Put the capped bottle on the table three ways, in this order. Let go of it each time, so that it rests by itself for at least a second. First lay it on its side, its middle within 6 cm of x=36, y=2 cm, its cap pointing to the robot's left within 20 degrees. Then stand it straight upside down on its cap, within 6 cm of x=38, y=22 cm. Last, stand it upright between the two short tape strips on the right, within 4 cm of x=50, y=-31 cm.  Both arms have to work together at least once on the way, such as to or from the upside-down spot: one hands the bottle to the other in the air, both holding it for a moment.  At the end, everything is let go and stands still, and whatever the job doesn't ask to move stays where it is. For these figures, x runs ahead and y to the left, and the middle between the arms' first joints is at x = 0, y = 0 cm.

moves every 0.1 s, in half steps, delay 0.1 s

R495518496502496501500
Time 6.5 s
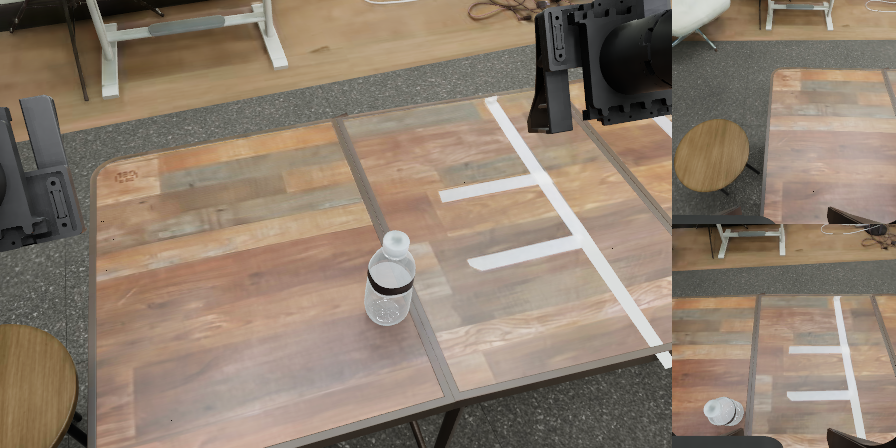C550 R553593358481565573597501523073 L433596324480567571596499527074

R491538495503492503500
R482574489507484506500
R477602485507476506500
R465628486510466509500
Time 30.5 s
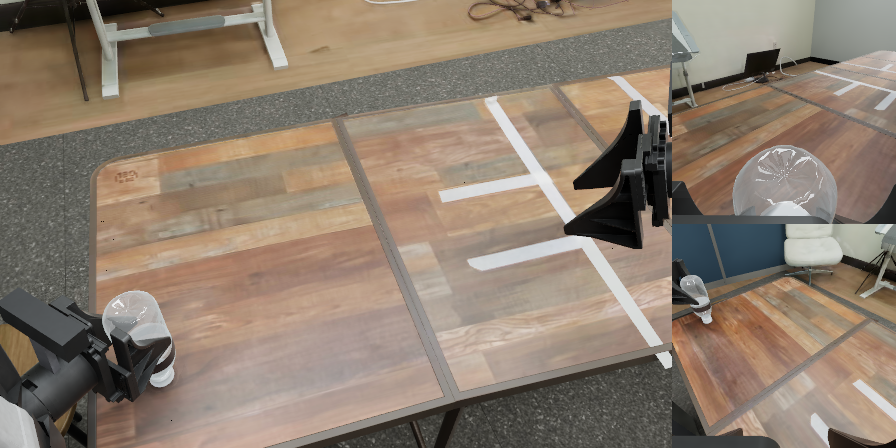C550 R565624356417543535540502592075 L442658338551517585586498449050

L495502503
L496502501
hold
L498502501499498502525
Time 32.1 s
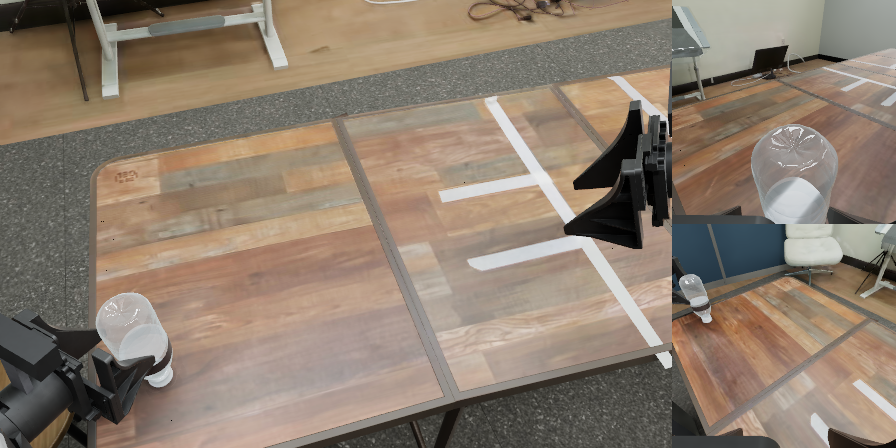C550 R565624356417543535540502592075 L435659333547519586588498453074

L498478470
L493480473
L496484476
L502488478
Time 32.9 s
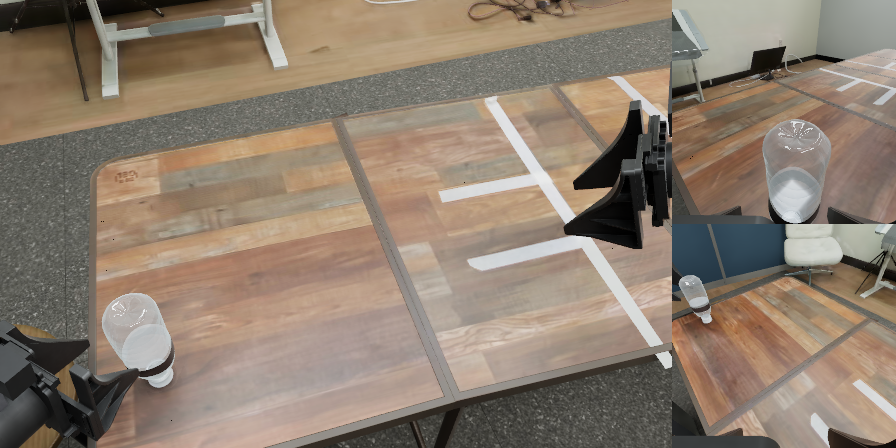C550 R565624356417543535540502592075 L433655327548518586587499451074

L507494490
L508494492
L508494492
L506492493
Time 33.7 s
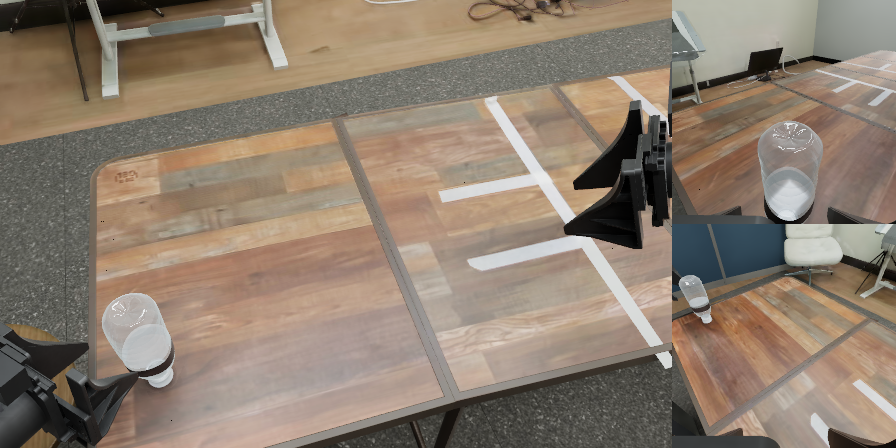C550 R565624356417543535540502592075 L433654326549518585587498450074

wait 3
L512498522498500501500
L525498538495500503500
L528498549493498504500
L515496544496496505500
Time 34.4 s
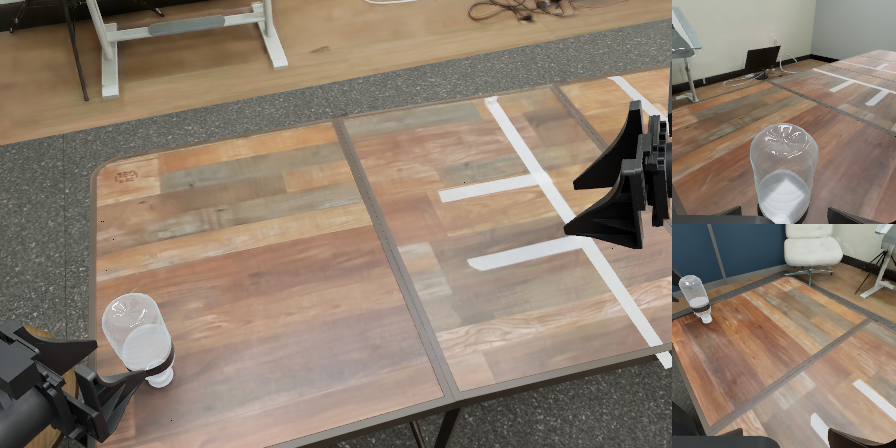C550 R565624356417543535540502592075 L437655327551519584586496448074

L501494542498492506500
L497494539501490504500
L499494539501492504500
L504496537501494504500
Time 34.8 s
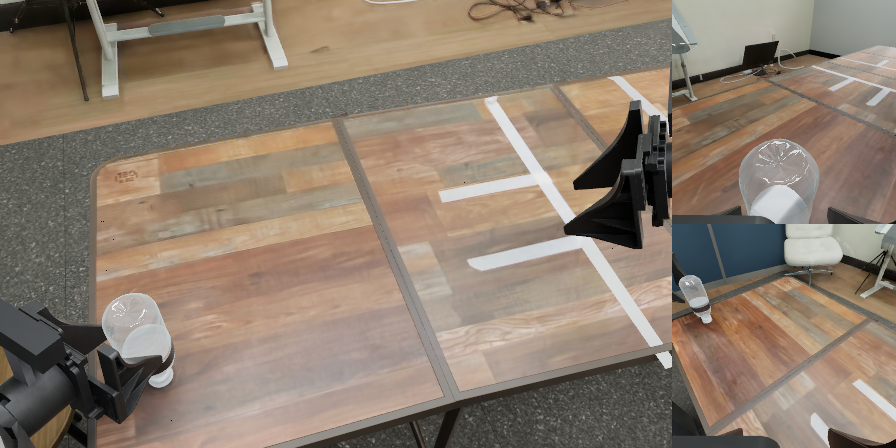C550 R565624356417543535540502592075 L440654332551521583586497449074

L501498532499494502500
L502500530499494502500
L503502528499494502500
L503502528
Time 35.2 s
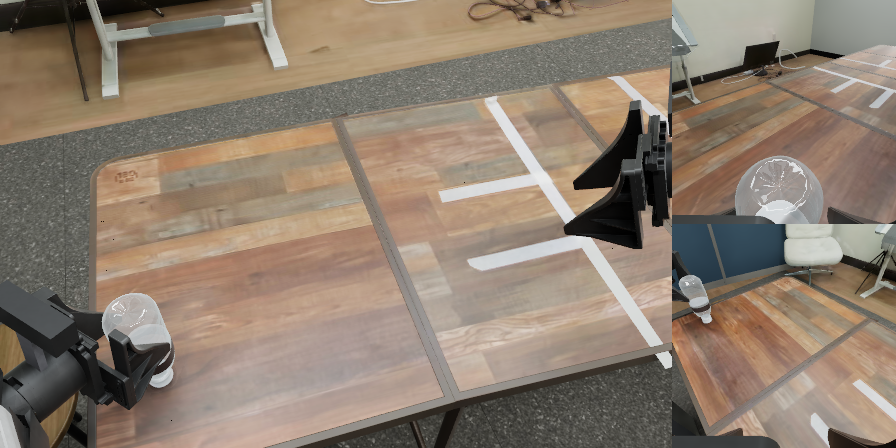C550 R565624356417543535540502592075 L441654335550522584586498449074

L501504525
L496506520
L496508515
L497510512
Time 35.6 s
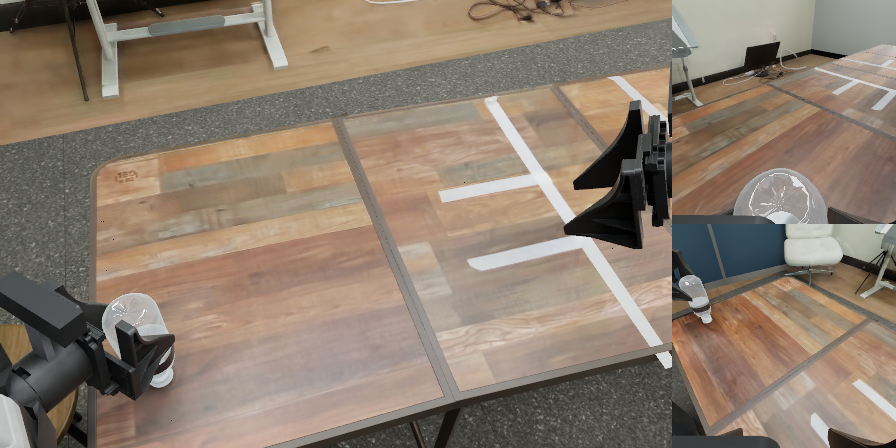C550 R565624356417543535540502592075 L442653337550522584586499449074

L497510510
L497510510
L497510510
L498508508
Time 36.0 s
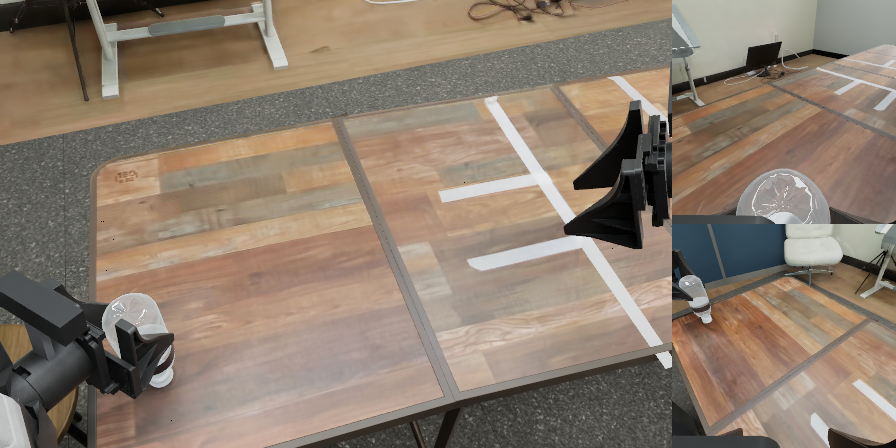C550 R565624356417543535540502592075 L442653338549522584587499450074

L498504506
hold
hold
hold
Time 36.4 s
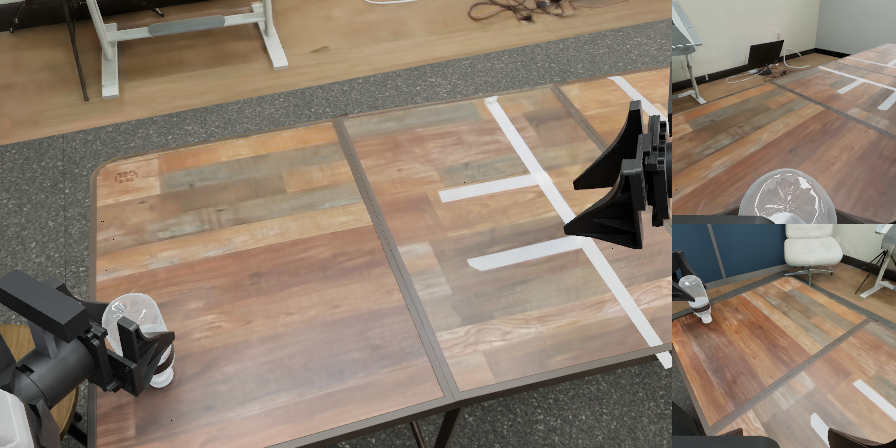C550 R565624356417543535540502592075 L442654338548522585587498451074

hold
hold
L502502499501500498460
L502500499501500498460
L501500498500500500473
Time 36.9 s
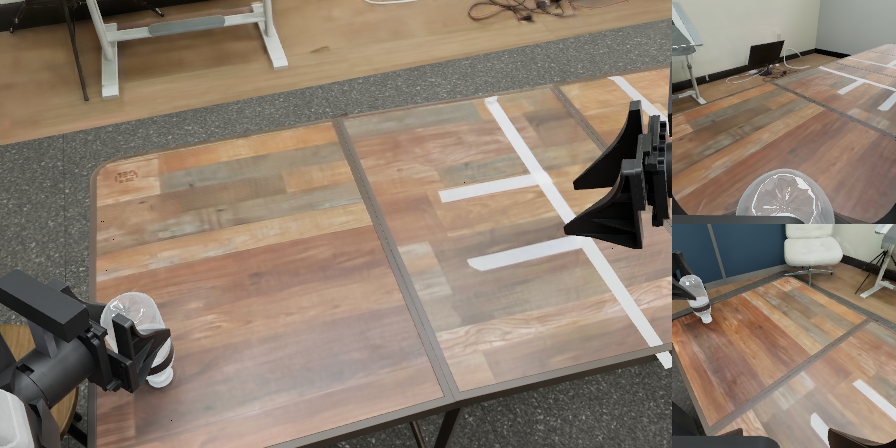C550 R565624356417543535540502592075 L441654339548522585587499451056

L501500498498500499482
L501500498498500499483
L501500498498500499483
L501500498498500499483
R490504499495504505500 L502484499499500496490
R482506499489510509500 L506468502498498493490
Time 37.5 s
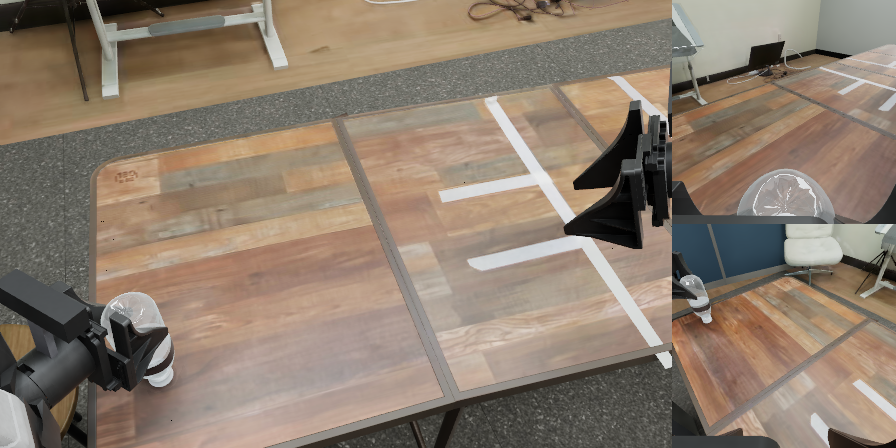C550 R565625356417543535540502592075 L441654339548522585587499451050

R465510500482518518500 L510454507491490479490
R453506503479524523500 L512442516491482466490
R440498512475532530500 L519434528490472454490
R436492521471538537500 L525434536487466444490
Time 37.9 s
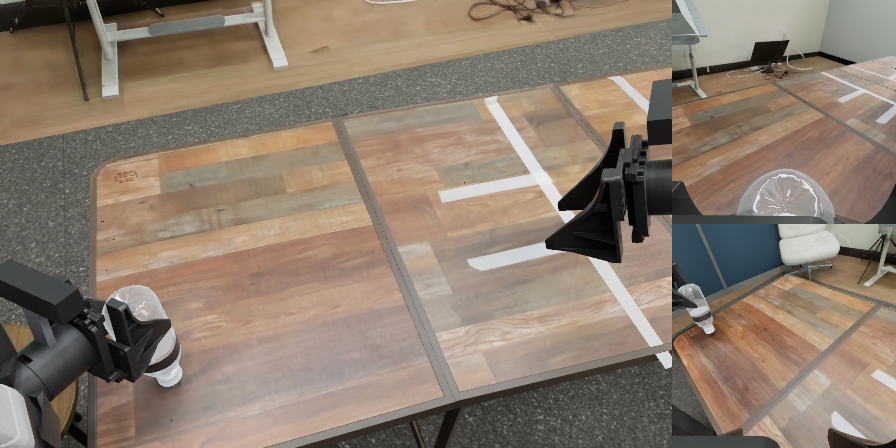C550 R559629353416541537547518587075 L443651339546523586589485457050

R432490528470544541500 L532430549488462438490
R431488532467548543500 L535422562493458438490
R431482537467552543500 L536424571493454436490
R431474539469552545500 L536426579496452434490
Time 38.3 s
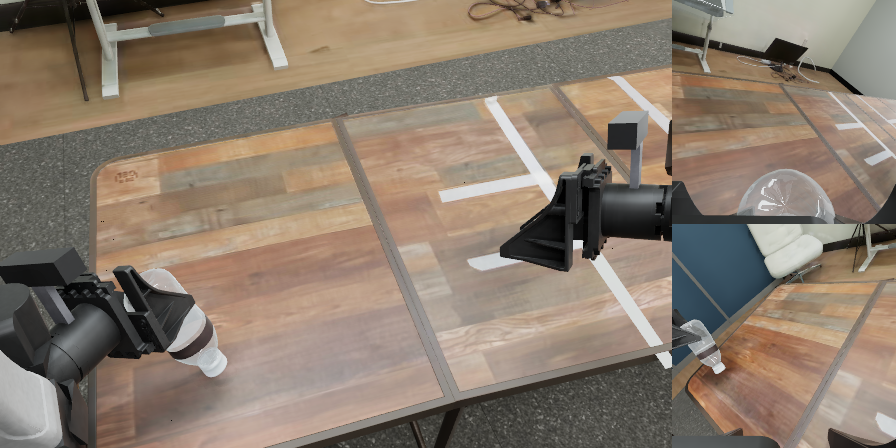C550 R547634352417536544556544570075 L451648344538525589586454477050

R432472541469554545500 L538426588498450435490
R431476539466556547500 L538430592498448433490
R430482534464556548500 L545442592497448431490
R431484530461556549500 L548456588493448429490
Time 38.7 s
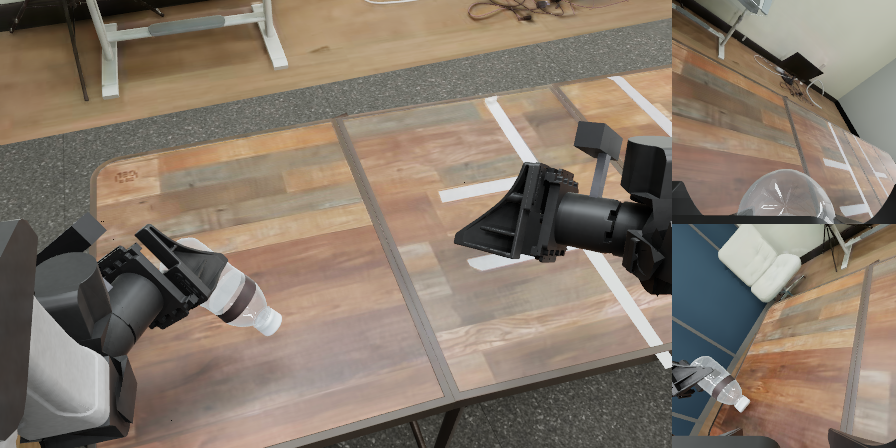C550 R536634354423531556560567545075 L461644354526525593571429499050

R434482529461556549500 L549472583490446426490
R436482530461556551500 L549478576488446426490
R436482528461558551500 L550484572486446425490
R439486526459558551500 L549488568486446425490
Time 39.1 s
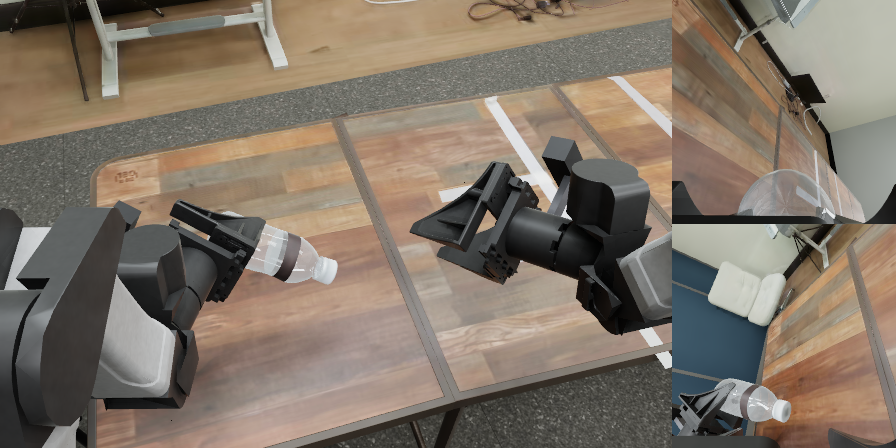C550 R524636355431530566552584515075 L473643364514528595544412520050

R439486524459558551500 L544488558489450430490
R441486525459558549500 L538488550491452435490
R449488525462554545500 L523486538494460446490
R456486529465550542500 L514484533497464453490
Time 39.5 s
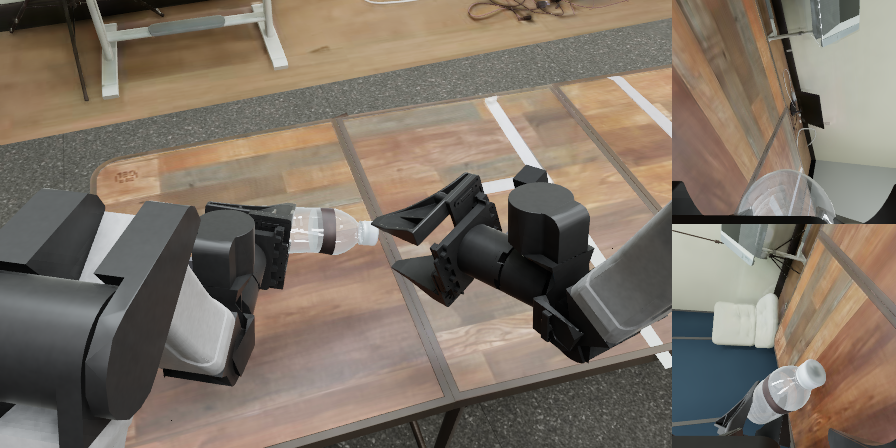C550 R512636354441533574534593486075 L483646371504536593512407536050

R468484533473544536500 L501476527503474468490
R476490526477536531500 L495472526508482477490
R488498520482524520500 L494468521511488484490
R498504514487516511500 L496466522513492489490
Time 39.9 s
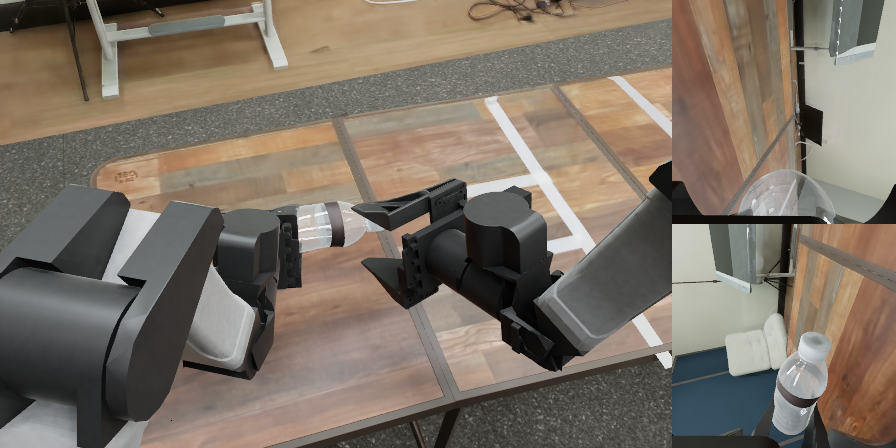C550 R506635356450533580515594470075 L484648372498541591496409541050

R501502513492510506500 L500464523513496491490
R497500510497506503500 L500462521515496492490
R494498507 L501464519514498494490
R493498504 L500470515512498495490
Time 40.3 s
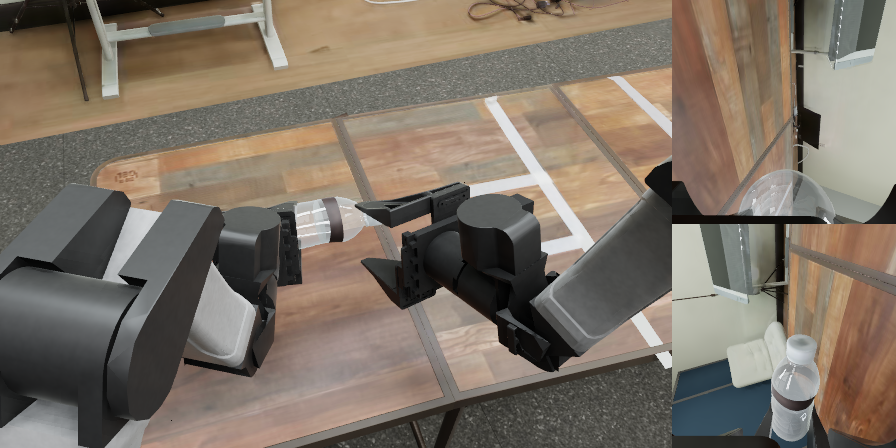C550 R507635358454535581511593466075 L484647373497541591493409540050

R493500504 L501476511509500496490
R496502501 L500480508509500498490
L501486504
L499494502
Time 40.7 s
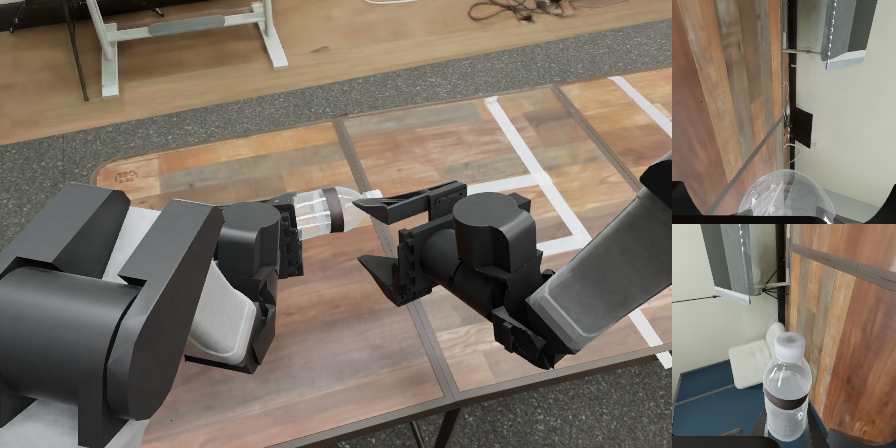C550 R506635358454535582510593466075 L484644374497537593491407537050

hold
hold
L501506498
L501506498
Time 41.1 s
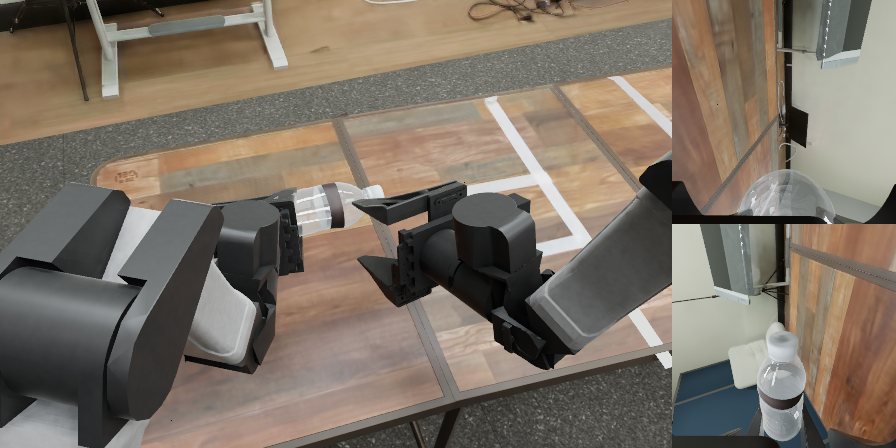C550 R506635358454535582510593466075 L484643375497535593491407535050

L501506498
L501504498
L501504498
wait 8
R487510525499498502500
R471518550498498506500
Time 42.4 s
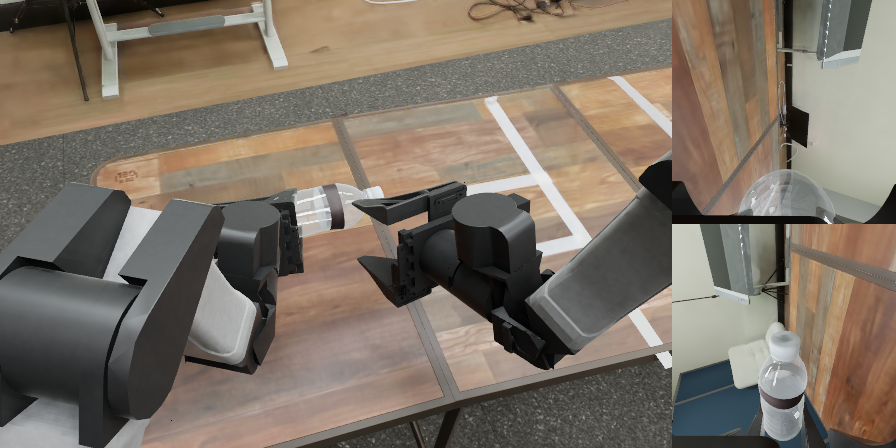C550 R506635358454535581510593465075 L484643375497536593492407535050

R460522568498496508500
R468506555502496509500
R474494549504498509500
R478494542504498507500
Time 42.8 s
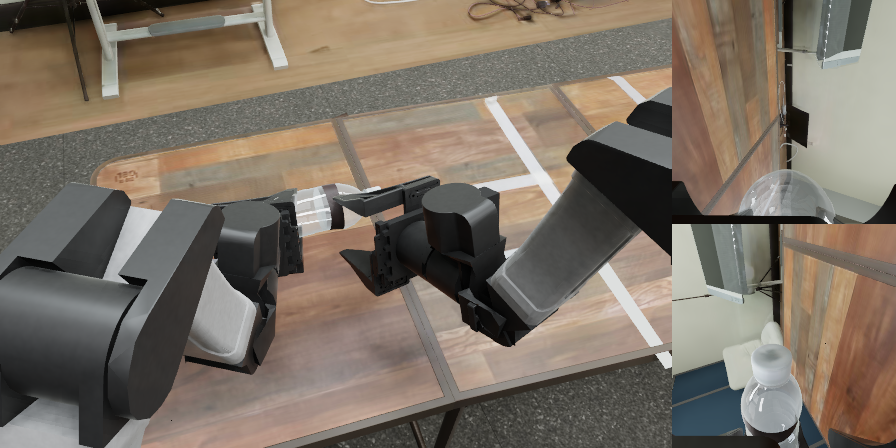C550 R500641366453537580510593463075 L484643375497536593492407535050

R478498542502498507500
R483500537500500506500
R489498532
R492500527
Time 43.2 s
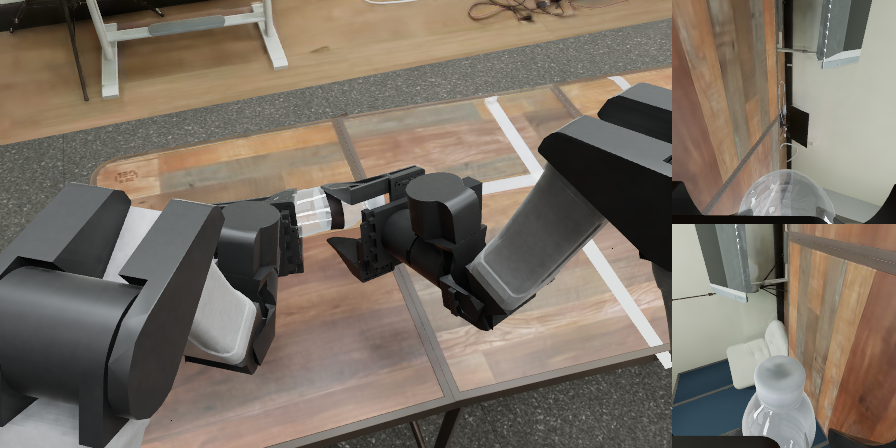C550 R496642372452535581509593465075 L484643375497536593492407535050

R493504523
R496506520
R496508520
R496506520
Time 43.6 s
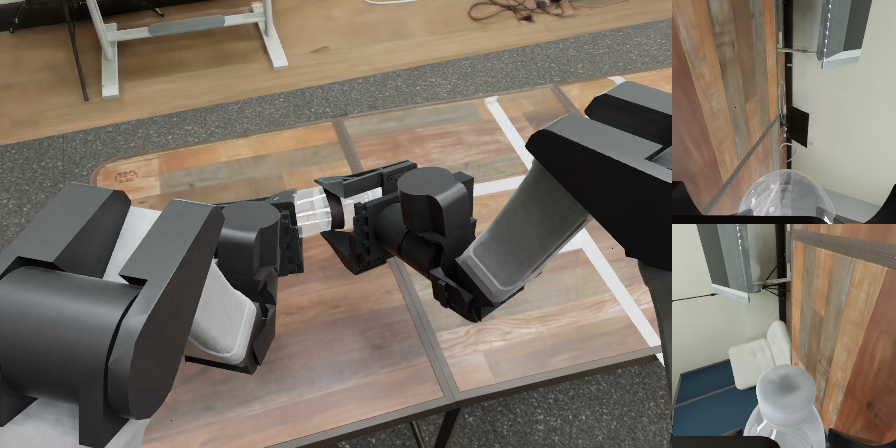C550 R494642375452534581508593465075 L484643375497536593492407535050

R499504518
R503502513
R504500507
R504500507
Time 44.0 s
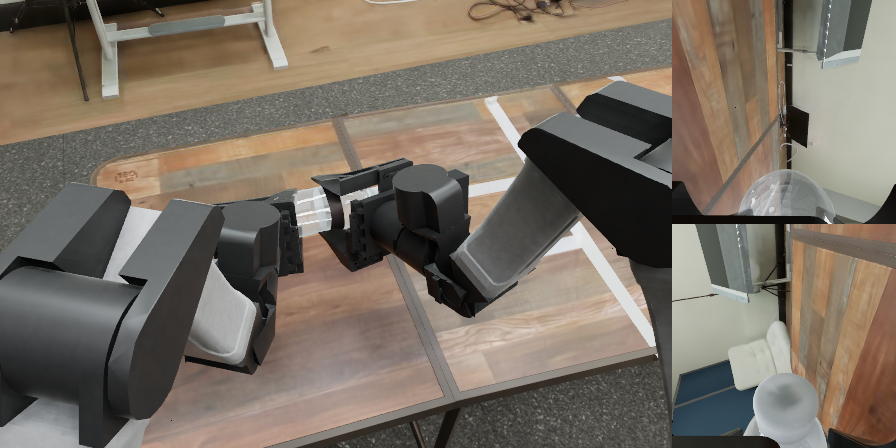C550 R493643376452534581508593465075 L484643375497536593492407535050

R505500505
R503498505
hold
hold
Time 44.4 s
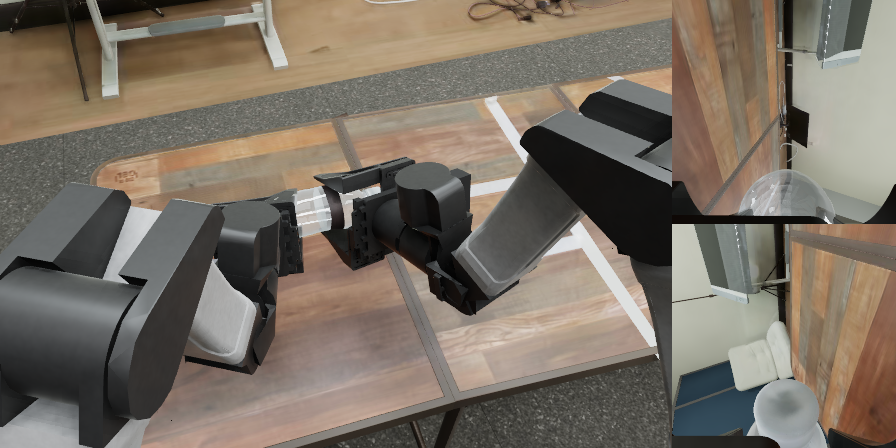C550 R494643377452535581507593464075 L484643375497536593492407535050

hold
hold
hold
R500500500500500500460
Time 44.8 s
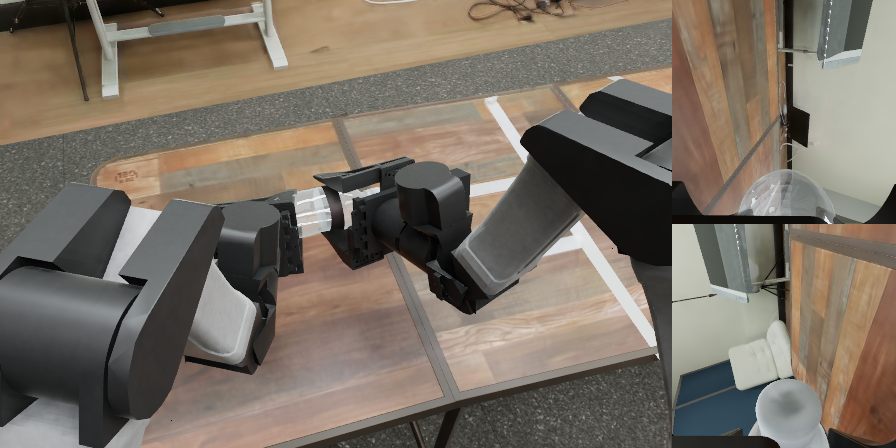C550 R494643377451535580507593464075 L484643375497536593492407536050

R500500500500500500460
R500500500500500500473
R500500500502500499484
R500500500502500499485
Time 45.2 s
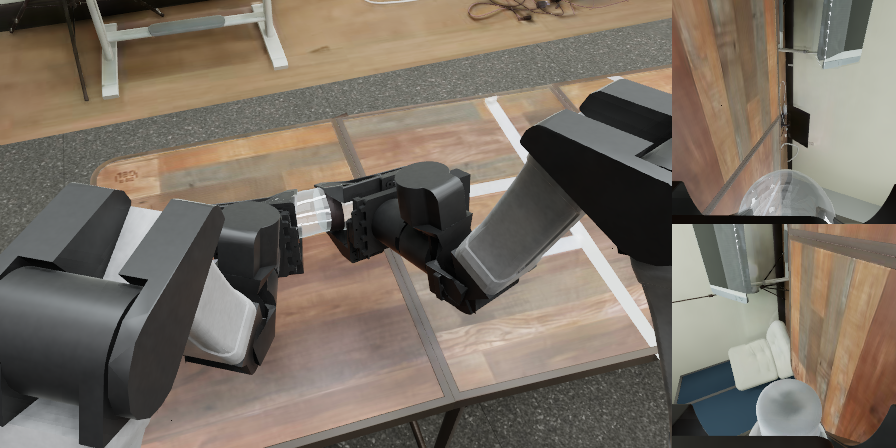C550 R494643377451535580507593464049 L484644374497536593492407536050

R502500501502500499486
R502500501502500499486
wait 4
L500498500500500500524
L501498498500500500524
L501498498500500500521
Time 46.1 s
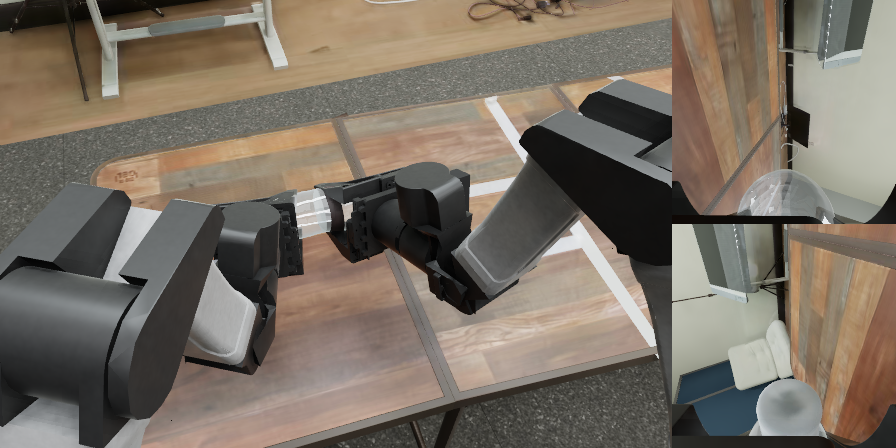C550 R494644377451535580508593464049 L484643374497536593492407535063

R499488502
R499484502 L500494485
R499484502 L500490471
R517486507504498499490 L501476446
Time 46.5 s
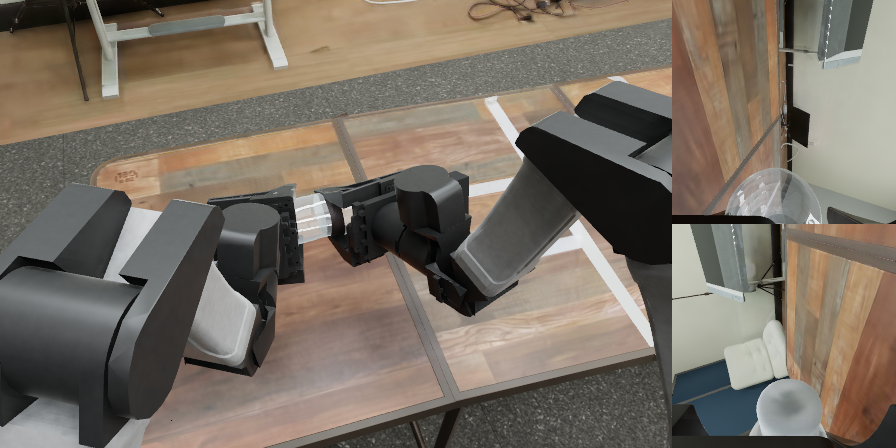C550 R494645377451536580509593464048 L484644373497536593491407536074

R534484514507498496490 L503460432
R562482524518492480490 L507444415
R575474529528486468490 L506438406
R588466533537478456490 L502438411
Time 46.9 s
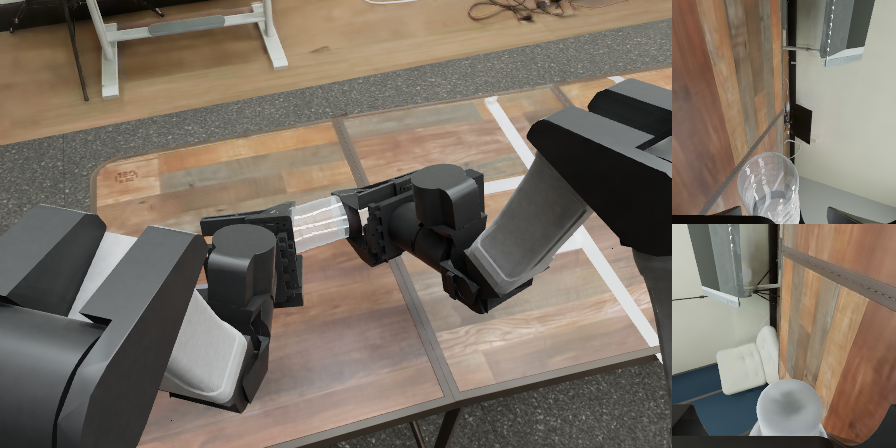C550 R502648379455539580517592465048 L485639361499537593492407537074

R593458539546472449490 L498446420
R595458539549466443490 L495466438495494503500
R595466539548464439490 L492490446489494503500
R592476536547462436490 L491516464486494506500
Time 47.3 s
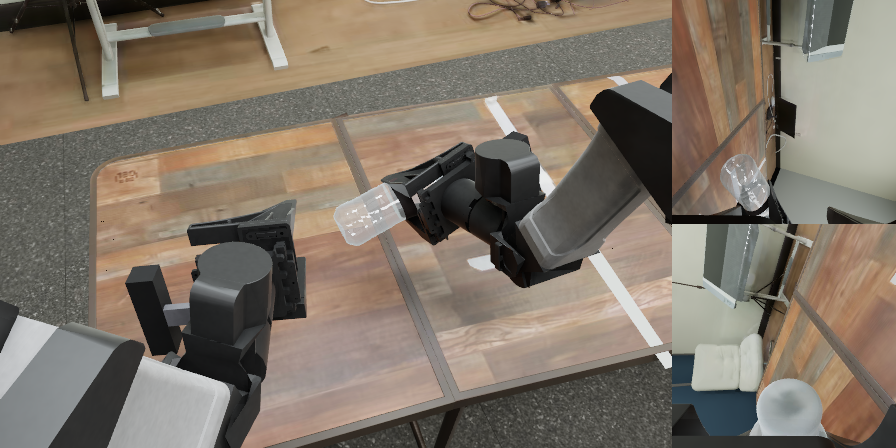C550 R521647386458537583543589482048 L486625350500530596489405529074

R589478540548462434490 L491532474483496508500
R581476546550460433490 L490540485483496508500
R579474551552460434490 L492536485486496506500
R571480549550460433490 L493530488488496507500
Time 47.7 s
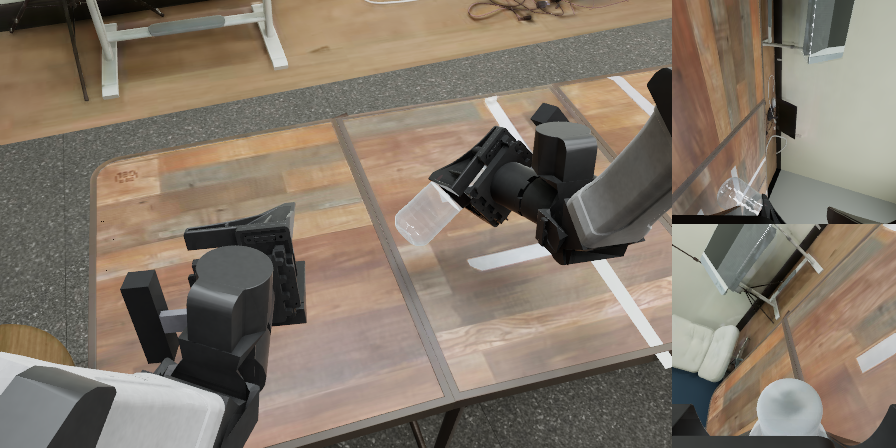C550 R538648392459536584570571504048 L486624348499531595489405531074

R567494544548462433490 L493528488488498507500
R556514537544464431490 L494524490490498506500
R550528531542464431490 L496516493493500504500
R535530524541466435490 L497506497
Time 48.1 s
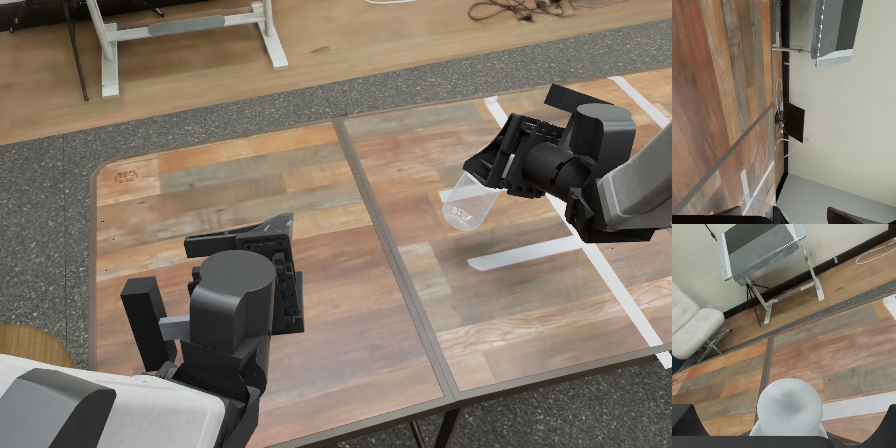C550 R551649398457532585586542528048 L485628347497535594491407535074

R524520525542468439490
R511506526541474451490 L500496500
R503496528538478463490 L501496502
R496492528529484477490
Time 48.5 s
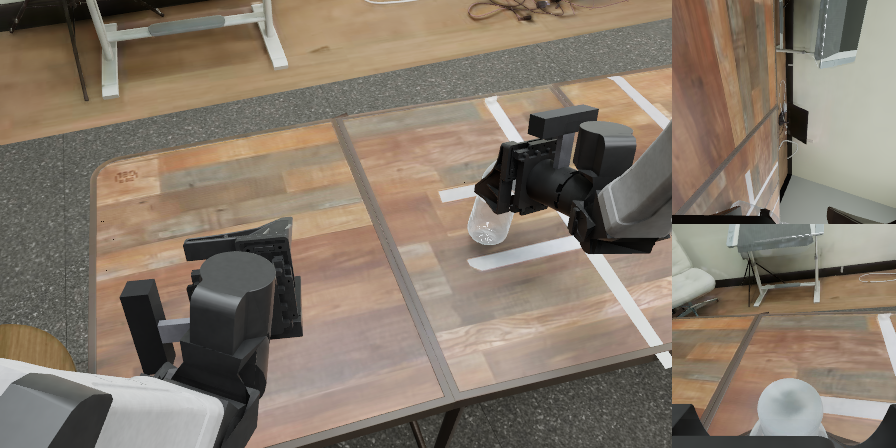C550 R556657398455534583589513543048 L485628346497537593491407536074

R495492526524488488490
R493494523518490495490
R492496521516492496490
R493500517511494499490
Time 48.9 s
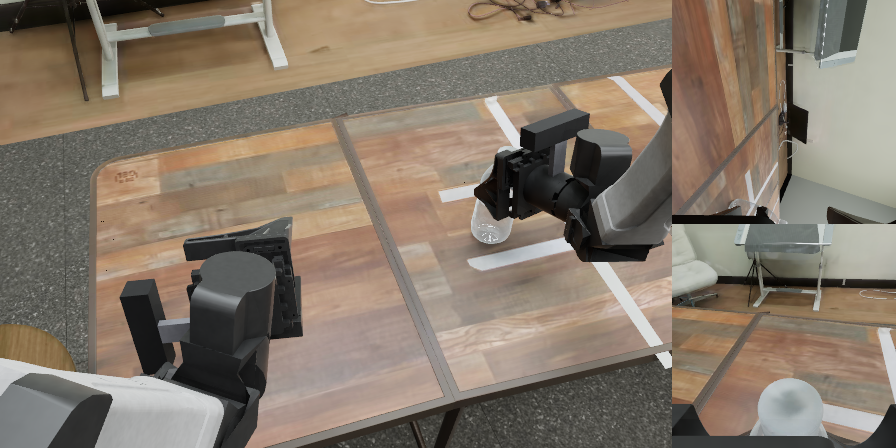C550 R556659399454531583588504547048 L485628346497537593491407536074

R494506513509496498490
R495506511506496500490
R496508507
R496510505
